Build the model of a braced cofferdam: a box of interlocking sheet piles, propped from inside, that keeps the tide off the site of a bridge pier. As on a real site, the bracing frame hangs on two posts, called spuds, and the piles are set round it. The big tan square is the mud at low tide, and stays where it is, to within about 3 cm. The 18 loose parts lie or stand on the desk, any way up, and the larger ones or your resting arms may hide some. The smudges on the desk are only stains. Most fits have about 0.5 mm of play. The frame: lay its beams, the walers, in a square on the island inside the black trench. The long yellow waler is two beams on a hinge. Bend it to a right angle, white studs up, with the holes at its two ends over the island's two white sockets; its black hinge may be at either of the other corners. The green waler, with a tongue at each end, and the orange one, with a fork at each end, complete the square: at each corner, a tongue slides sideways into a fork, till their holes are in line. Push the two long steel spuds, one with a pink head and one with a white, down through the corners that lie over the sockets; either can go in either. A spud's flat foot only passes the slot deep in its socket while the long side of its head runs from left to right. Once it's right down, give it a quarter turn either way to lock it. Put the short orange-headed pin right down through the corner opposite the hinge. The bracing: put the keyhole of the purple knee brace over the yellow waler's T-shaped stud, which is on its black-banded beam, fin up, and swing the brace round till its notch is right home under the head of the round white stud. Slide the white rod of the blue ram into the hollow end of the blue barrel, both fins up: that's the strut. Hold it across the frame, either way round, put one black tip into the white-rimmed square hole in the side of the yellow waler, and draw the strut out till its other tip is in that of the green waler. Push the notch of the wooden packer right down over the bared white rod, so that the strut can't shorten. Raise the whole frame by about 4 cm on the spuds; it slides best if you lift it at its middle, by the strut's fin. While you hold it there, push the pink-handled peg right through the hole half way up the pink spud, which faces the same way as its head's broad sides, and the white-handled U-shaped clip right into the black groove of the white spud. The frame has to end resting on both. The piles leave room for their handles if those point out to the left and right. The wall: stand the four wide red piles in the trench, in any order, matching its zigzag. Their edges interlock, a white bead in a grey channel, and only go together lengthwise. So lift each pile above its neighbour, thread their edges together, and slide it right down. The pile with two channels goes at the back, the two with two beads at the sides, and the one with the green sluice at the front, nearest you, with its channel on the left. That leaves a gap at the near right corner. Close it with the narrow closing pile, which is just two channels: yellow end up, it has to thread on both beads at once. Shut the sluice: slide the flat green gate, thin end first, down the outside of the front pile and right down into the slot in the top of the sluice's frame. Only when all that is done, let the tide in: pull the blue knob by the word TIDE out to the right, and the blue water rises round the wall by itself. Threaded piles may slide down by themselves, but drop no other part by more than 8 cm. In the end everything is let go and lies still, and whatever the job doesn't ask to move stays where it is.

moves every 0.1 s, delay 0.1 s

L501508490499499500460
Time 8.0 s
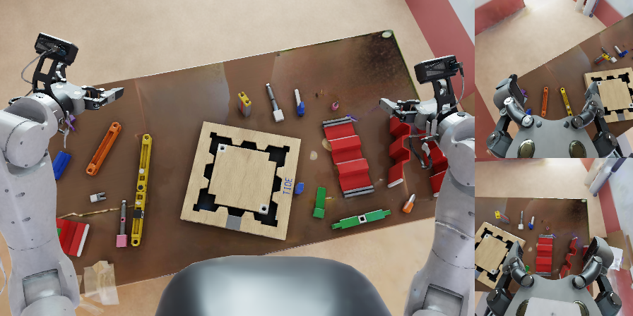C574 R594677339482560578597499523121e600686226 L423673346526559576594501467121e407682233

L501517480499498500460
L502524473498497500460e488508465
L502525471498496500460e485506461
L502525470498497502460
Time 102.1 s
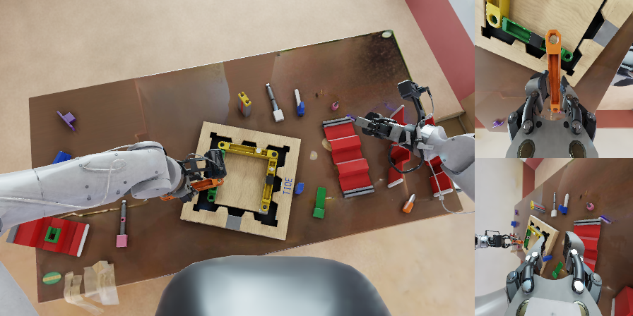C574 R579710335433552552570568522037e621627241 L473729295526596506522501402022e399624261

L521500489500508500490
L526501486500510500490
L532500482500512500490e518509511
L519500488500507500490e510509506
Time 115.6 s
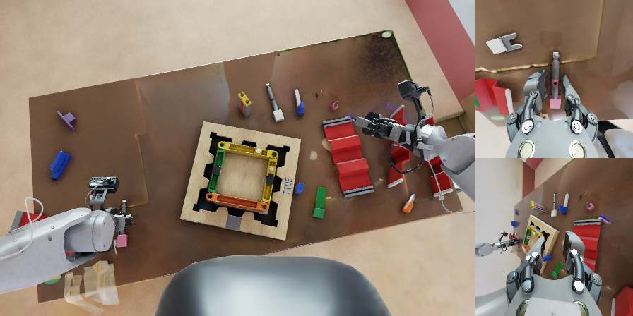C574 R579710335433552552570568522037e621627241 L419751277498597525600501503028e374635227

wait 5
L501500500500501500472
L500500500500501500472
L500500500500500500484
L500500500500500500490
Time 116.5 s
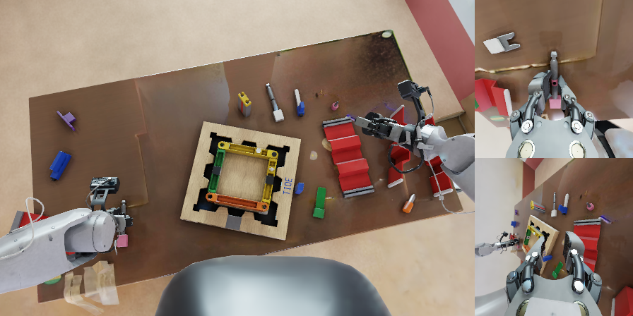C574 R579710335433552552570568522037e621627241 L419751277499597525600501503012e374635226

L499500500500500500490
L499500500500500500490
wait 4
R488495494499497497491 L500486500
R476489489499494494491 L500472500
R467482487500492494493 L508470506501497497490
R468482488500492494500 L515476511502494494490
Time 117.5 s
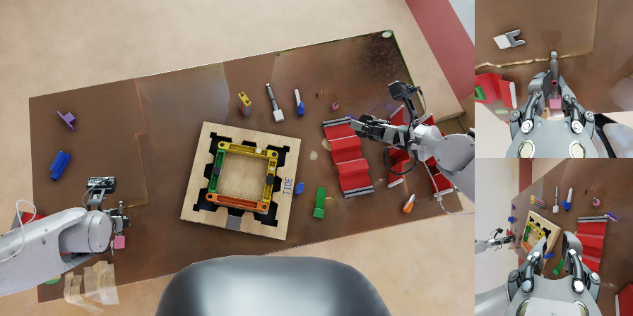C574 R573708332433557548573564525029e621623240 L419745276499597524600500503011e373633224

R468482487500491494500 L518479510501493492490
R478487491500494496500 L512486507501496495490
R477488491500494495500 L514489509501495495490
R473488488500493493500 L520491510500493492490
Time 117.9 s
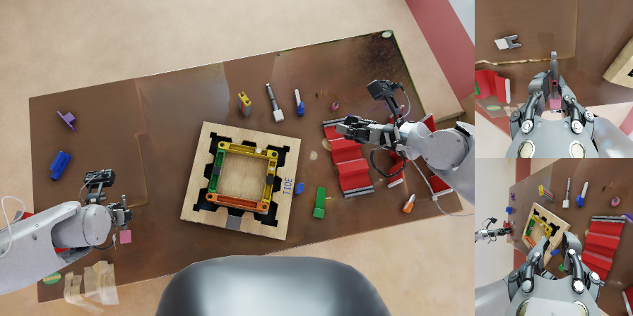C574 R563703328434563542575558531028e621617239 L424739279505597525599492512011e373631222

R465483486500491493500 L524490512500492491490
R476487491500494496500 L515493508500495494490
R476488491500493495500 L515493508500495495490
R473487488500492493500 L519493509500493493490
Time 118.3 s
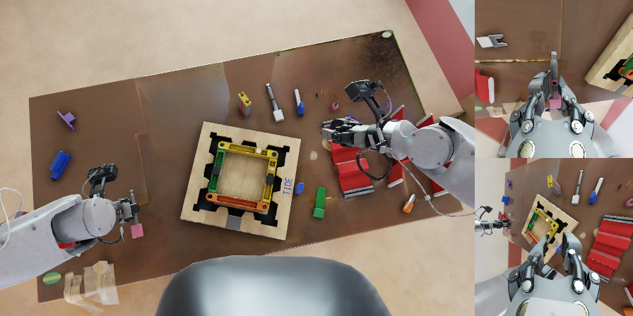C574 R553698323436568535576552538028e619612240 L431736283512596525596482521011e373632224

R465483486500491493500 L523492512500492491490
R476487491500494495500 L515495508500495494490
R476488490500494495500 L515494508501495494490
R473487488499493494500 L519493509500493492490
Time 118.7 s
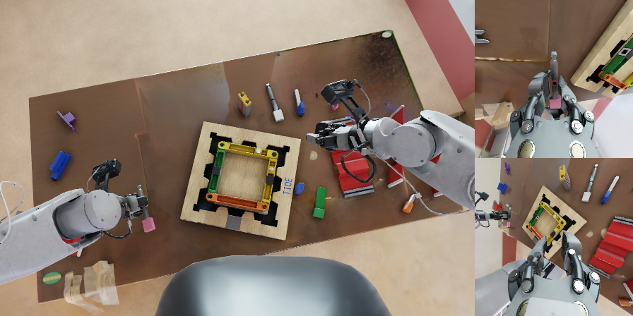C574 R543694318439574529577545545028e615606242 L438734286519595526591473530011e374633226

R465484486500490493500 L523491511500492491490
R476488491500493495500 L516494508500495494490
R475492491500494495500 L517494508500495494490
R470495490500493494500 L521492511500492492490
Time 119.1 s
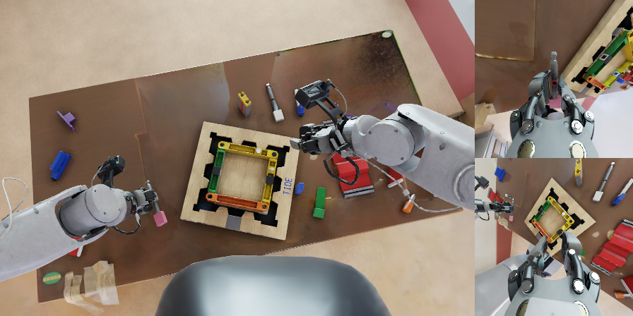C574 R533689314443579523576540552028e609601244 L445731289526592528585464539011e375634228

R465494488500491493500 L524491512500492491490
R474503495500495496500 L527490513500490489490
R482512501e489507514 L532489514500488487490
R491513502e496510510 L522492509500493492490
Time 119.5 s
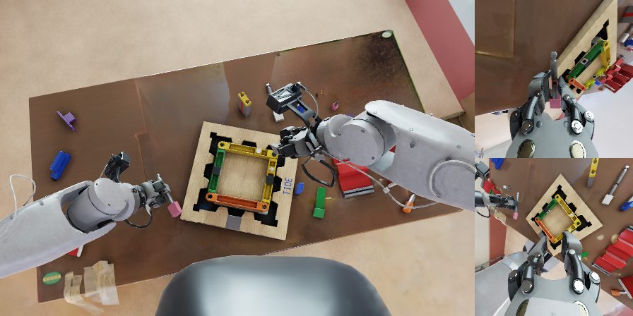C574 R522689311447582519574534558028e603597249 L455728294535588533572453550011e376636231

R496506500 L522492509499493492490
L528490514499489488490
L523492510500493491490
L521493509500493492490
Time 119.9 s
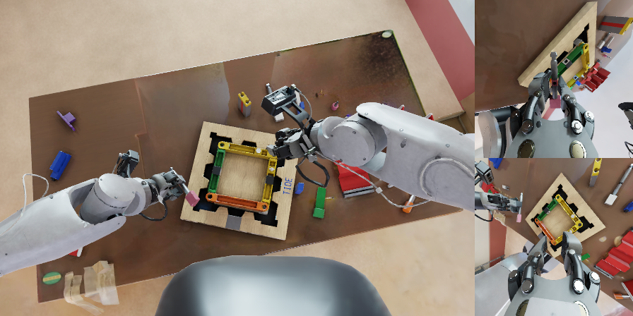C574 R520691311447582519574535558028e602600251 L464725299542583537558444559011e378639234

L528490513500489489490
L523491509500493492490e506513505
L522492508499493492490e506514504
L527490513499489488490
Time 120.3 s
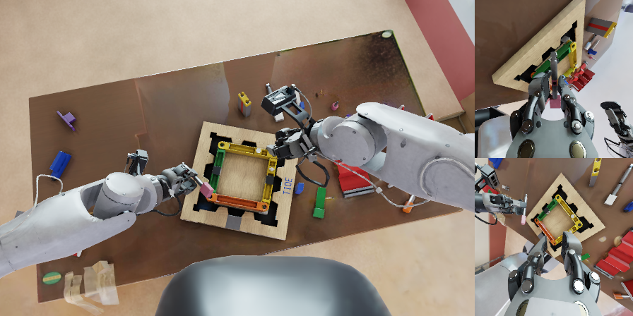C574 R520691311447582519574535558028e602600251 L473722303547577542543438565011e380643237

L523492508500493491490
L522493508500493492490
L528489513499489488490
L524491508499493491490
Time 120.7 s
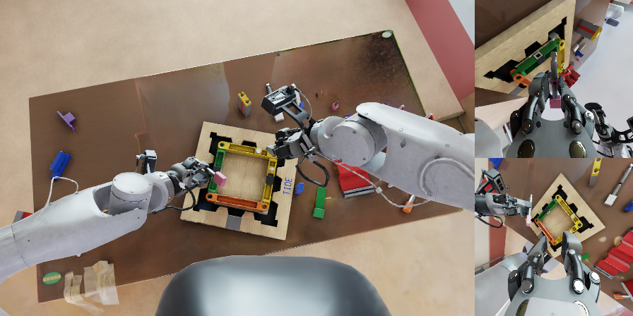C574 R520691311447582519574535558028e602600251 L482719308551570549525433570011e383648239

L523492508500493492490
L528490513500489489490
L523492508499493491490
L521493507499494492490
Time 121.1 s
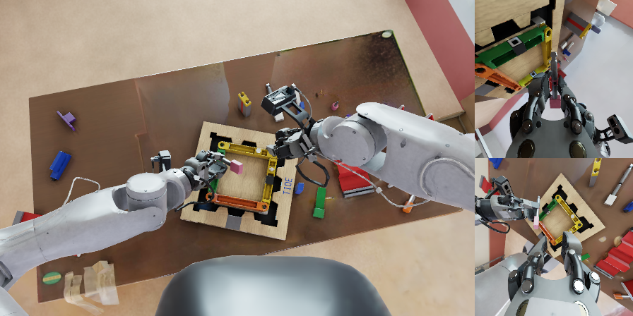C574 R520691311447582519574535558028e602600251 L491715312554563556507431572011e388653243

L522491511500491490490
L525490508499493491490
L519494507499494493490
L516493508500494494490e512515501
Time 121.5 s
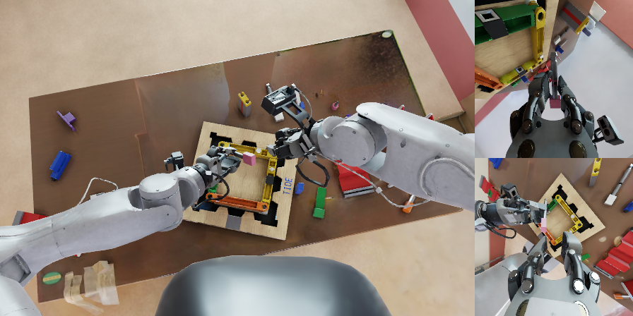C574 R520691311447582519574535558028e602600251 L499713316554558561491432573011e393658246

L514495505500496495490e510514500
L512494504500497495490
L509495504500497496490
L507496503500498497490
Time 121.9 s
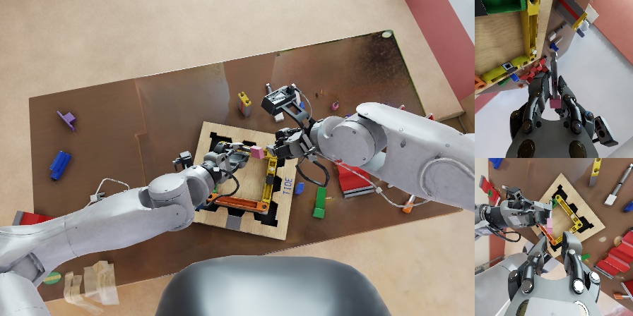C574 R520691311447582519574535558028e602600251 L504711318554554564482433572011e397662246

L507497503500498497490
L507496503500497497490
L508496503500497497490
L507496502
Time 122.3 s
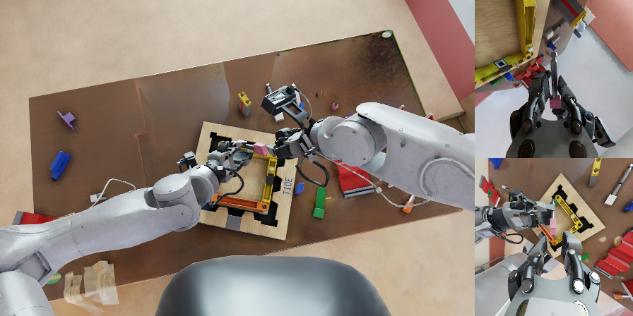C574 R520691311447582519574535558028e602600251 L506710319554552566477433571011e399664247

L504497501
L502497501
L501497501
L501497501
hold
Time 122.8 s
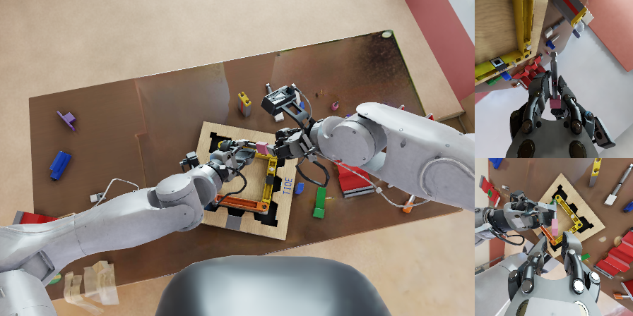C574 R520691311447582519574535558028e602600251 L507710320554551567475434571011e400665247

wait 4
R496507502498499500500
R492513505
R493511502
R493510501498499500500
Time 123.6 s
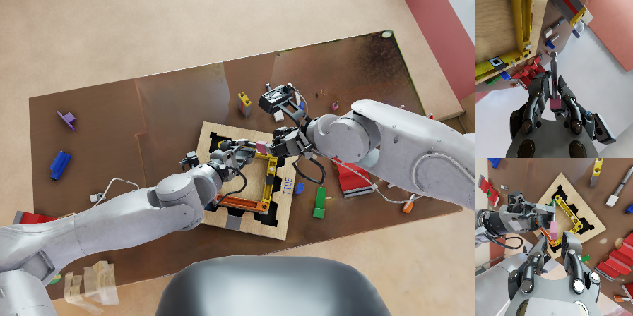C574 R519694313447583517574535558028e600601253 L507710320554551567475434571011e400665248

R493509502
R493510501
R494508500
R496505500
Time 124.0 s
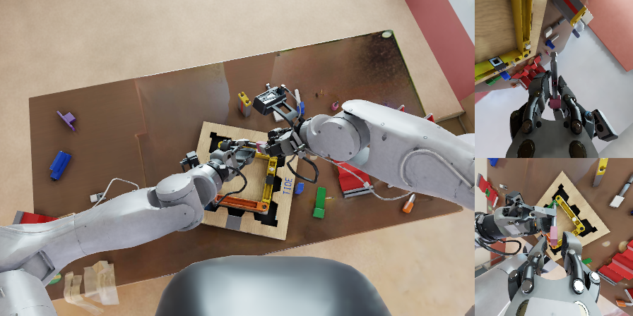C574 R517697313447583516573536558028e597603256 L507709320554551567475434571011e400665248

R497505500
R496506501
R495507501
R495506500
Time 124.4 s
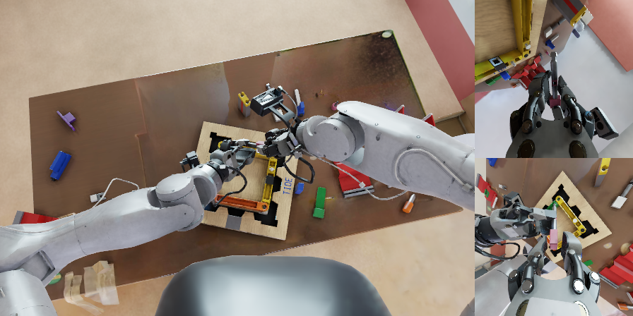C574 R515700314447583516573536558028e596604257 L507709320554551567475434571011e400665248

R497504500
hold
hold
hold
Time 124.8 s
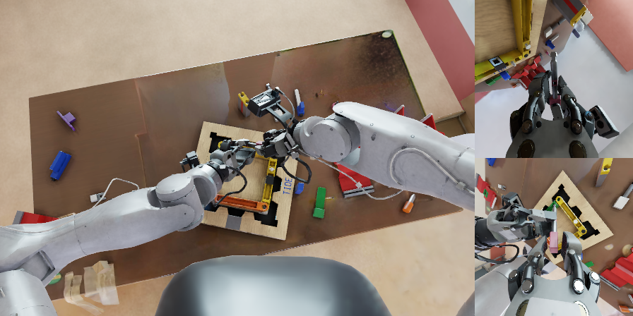C574 R514701314447583516573536558028e595605258 L507709320554551567475434571011e400665248

hold
R500500499500500500472
R500500500500500500472
R500500499500500500484
R500500499499500499486
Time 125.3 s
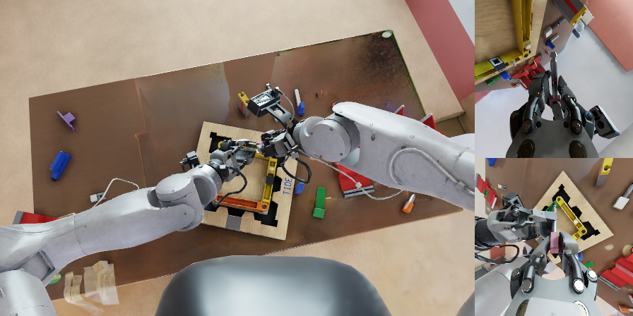C574 R514701314447583516573536558015e595605258 L507709320554551567475434571011e400665248

R500500500499500499486
R500500500500499500486
hold
hold
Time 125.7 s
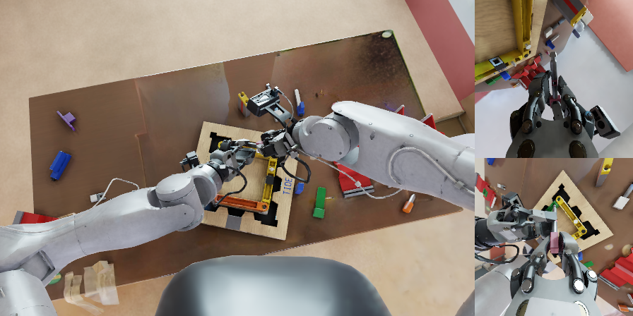C574 R514701314447583515573536558015e595605258 L507709320554551567475434571011e400665248

hold
hold
L500500500500500499516
L500500500500500499516
L500501500500500500513
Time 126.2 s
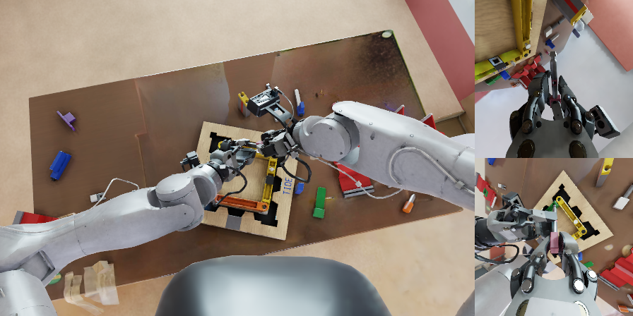C574 R514701314447583515573536558015e595605258 L507709320554551567475434571018e400665247

L499502500
L498502500
L498502500
L499502500
L491496491
L484489483
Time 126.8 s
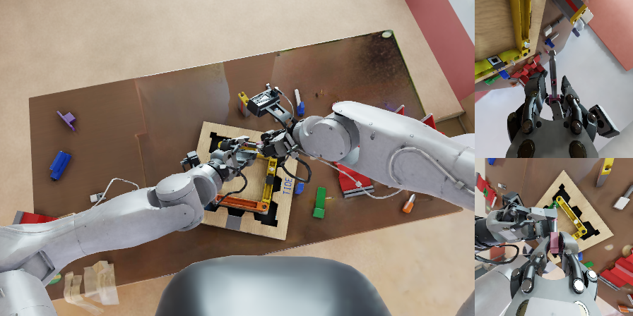C574 R514701314447583515573536558015e595605258 L507708319555551567475434571026e399664247

L473489486
L466492492
L466495496
L466500502
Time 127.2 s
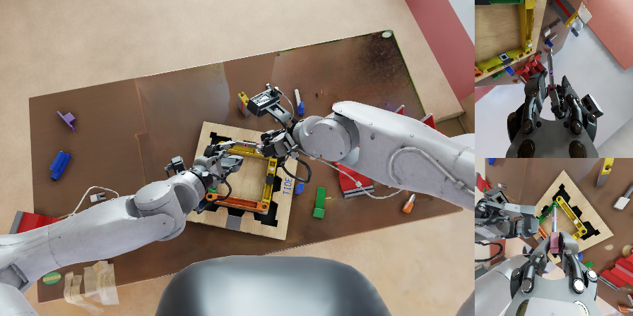C574 R514701314447583515573536558015e595605258 L497704315555550567475433570026e390659241

L465503508
L461505512
R501500496500498497490 L461506513
R502500492499495494490 L460506513
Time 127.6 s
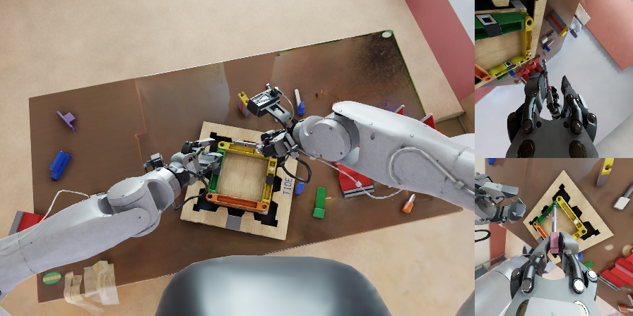C574 R514701314447584515573536558015e594605258 L485703317555550567475434570026e383653235

R500499491499493493490 L460506514
R499499491500492493490 L460506514e490492485
R501499491500492491490 L461506514e491493486
R501499489499491491490 L461506514
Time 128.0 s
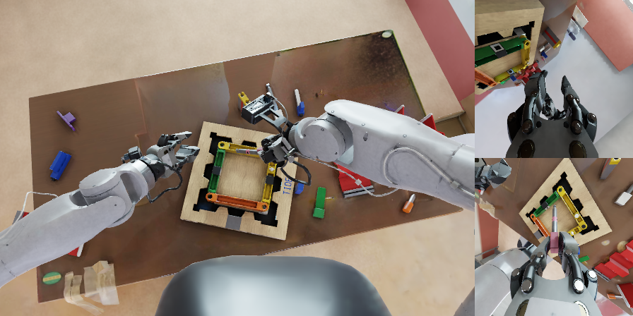C574 R515701310453588510571531563015e592603258 L472704321555550566475434571026e379648230

R500499489499491491490 L461506514
R501499489499491491490 L460506513
R501498490500491491490 L460505513
R501499490500491491490 L460505514
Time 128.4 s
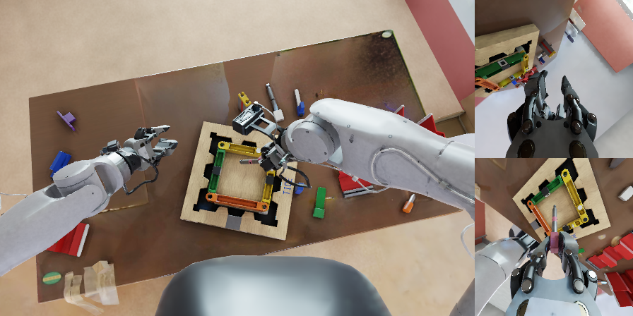C574 R516702305465594503566522572015e586599259 L456706326555550566475434571026e376644226

R500499489499491491490 L460505514
R500500488499491491490 L460504514
R500499489500491491490 L460504514
R500499489500491491490 L461504514
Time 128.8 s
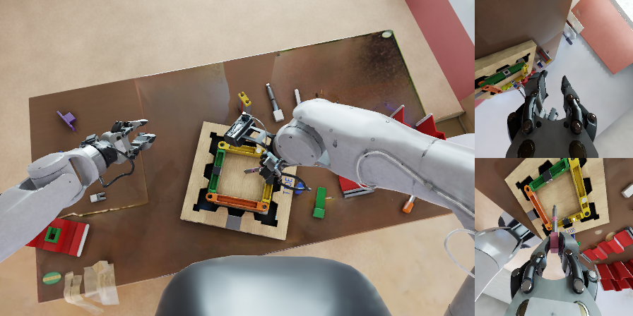C574 R517702300477597498559515579015e581596259 L442707331555550566475434571026e375642224

R500499488499490491490 L461504514
R500499488499490491490 L460504514
R500499489499491491490 L460504514
R500499489499491491490 L461504514
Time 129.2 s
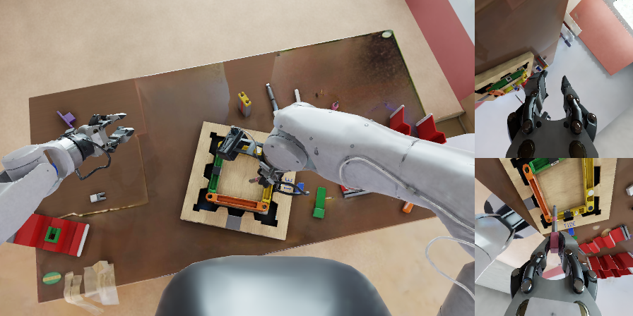C574 R518702295490599495550510586015e575593259 L428708336555551566475434571026e375642225

R500499489499490490490 L463503514
R500499488500490490490 L462503514
R500499490500491491490 L468503512e504509505
R501501487499490489490 L473503510e504509504
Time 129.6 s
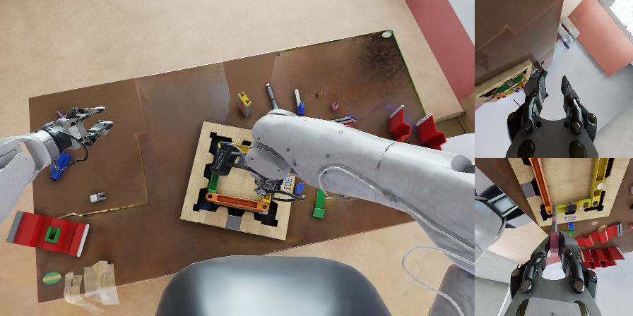C574 R519702290504600493540505592015e568592259 L414709340555551567475434571026e376643227

R501502485499488488490 L478503508
R499501491499491492490 L485504504
R500504492499493493490 L493502502
R501507492500493492490 L498501500
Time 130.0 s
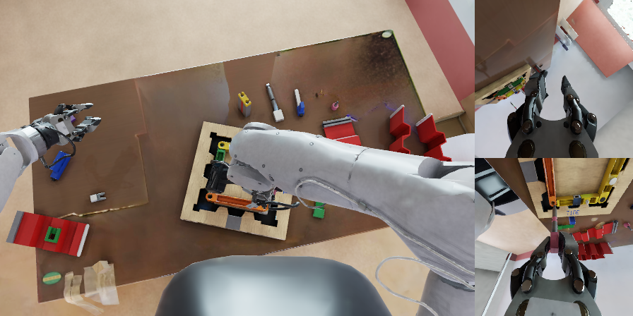C574 R520703286518598493528502596015e560591259 L407710343554551567475434570026e377645228

R501508490499492493490 L498501500
R500508494499495496490 L498501500
R500508497 L498501499
R500509499 L498502499
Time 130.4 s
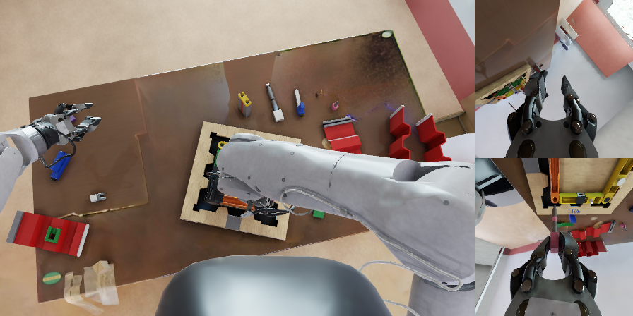C574 R520706283525597494521500598015e556592259 L407709343554551567475434570026e377645228

R500508500e502509506 L498502499
R500508500e503509506 L498502499
R499507499 L498502499
R499504500 L498502499
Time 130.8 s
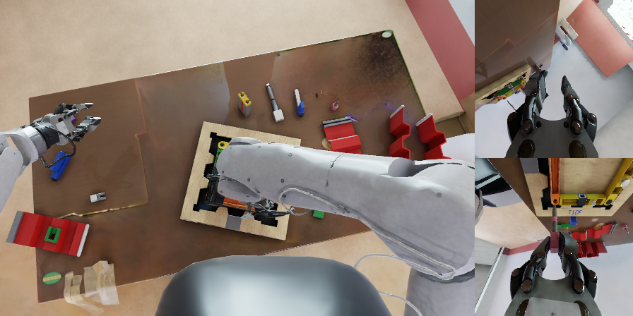C574 R520709283526596494520500598015e556595260 L407709343554551567475434570026e377645228

L498501500
hold
hold
hold
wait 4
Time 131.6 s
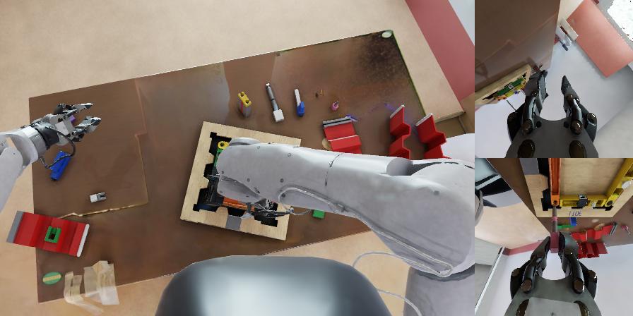C574 R520709283526596494520500598015e556595261 L407710343554551567475434571026e377645228

R500505500501500501490
R499509500
R501511497
R501511498
R501510499
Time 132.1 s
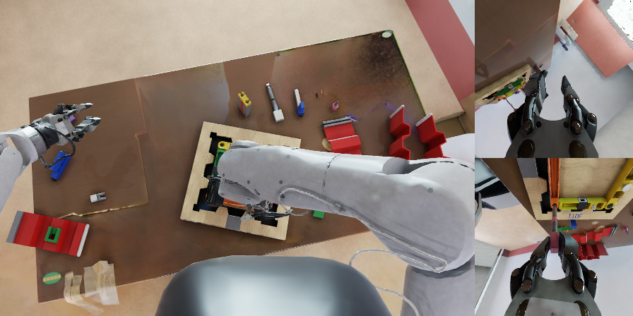C574 R520713283525597495521499598015e555597262 L407710343554551567475434571026e377645228

R500510499
R501510499e504509505
R501510499e505509505
R500511498
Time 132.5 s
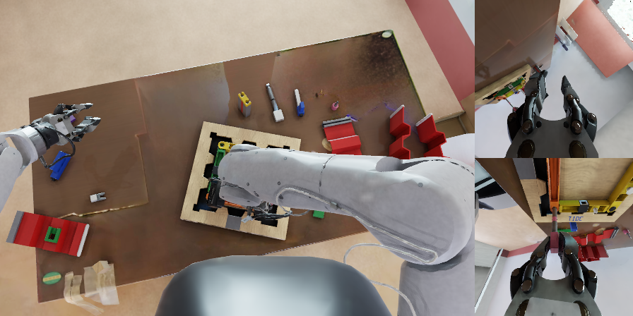C574 R520717283525597496520499598015e555600263 L407710343554551567475434571026e377645228

R500511499
R500512499
R500511499
R501508500
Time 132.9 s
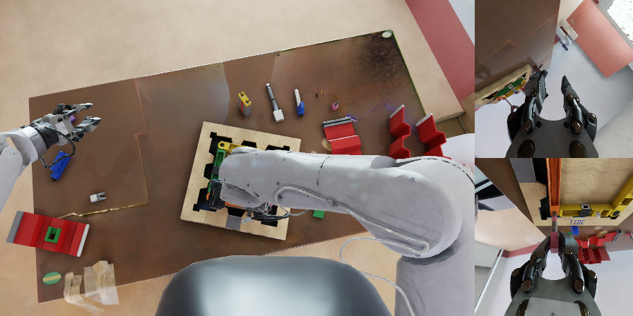C574 R520721283525597495520499598015e555603265 L407710343554551567475434571026e377645228

R500507500
R500507500
R500507499e505508504
R501507500e506509504
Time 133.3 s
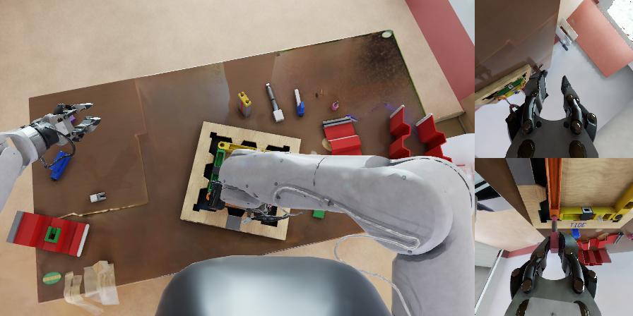C574 R520724283525597496520499598015e554605265 L407710343554551567475434571026e377645228

R501504500
R501501500
hold
hold
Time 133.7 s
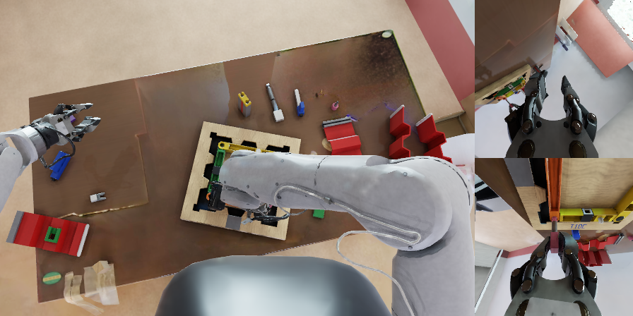C574 R520725283525597495520499598015e555607266 L407710343554551567475434571026e377645228

R500501500500495501490
R500501500500489501490
R501501500500484501490
R501500500500482500490
R500500499500480500490
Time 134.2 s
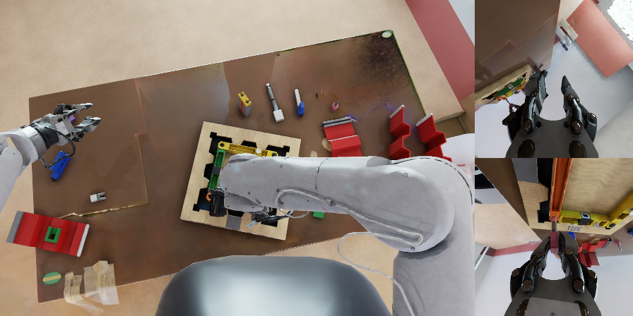C574 R520725283524597499506500600015e555606266 L407710343554551567475434571026e377645228

R501501499500480500490
R501501499500480500490e504499500
R501500499500480499490e505500501
R501501498499481500490
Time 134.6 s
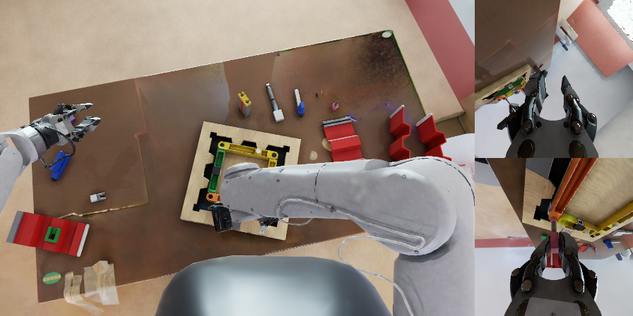C574 R520725284524597507473499596015e555604265 L407710343554551567475434571026e377645228

R501501499499481500490
R502500499500481500490
R502500498500480500490
R502501498499480500490
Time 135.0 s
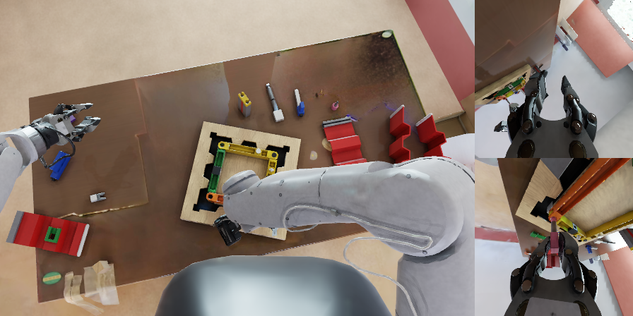C574 R520725284520597514447499585015e556603265 L407710343554551567475434571026e377645228

R502501499499481499490
R502500499500481499490
R502500499500481500490e510499500
R502500499499481500490e512500501
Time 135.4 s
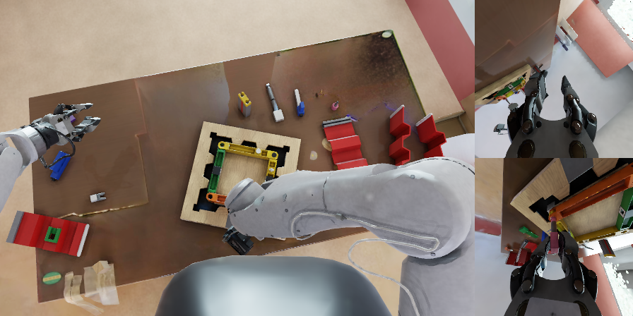C574 R519725284516597519425499566015e557602264 L407710343554551567475434571026e377645228

R502501499499481500490
R502501499500481500490
R502500499500481500490
R503500499500482499490
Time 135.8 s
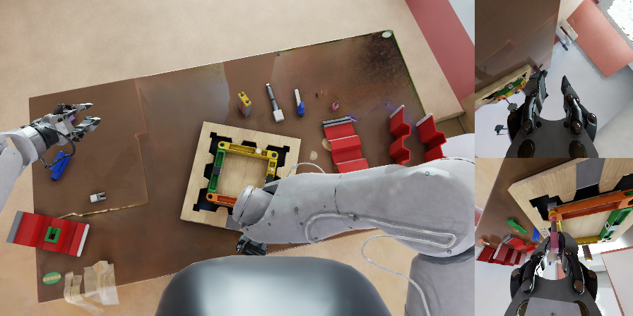C574 R519725284510597523409499541015e561601264 L407710343554551567475434571026e377645228

R503500500500483499490
R503500500500488500490
R503500500500493500490
R503500500
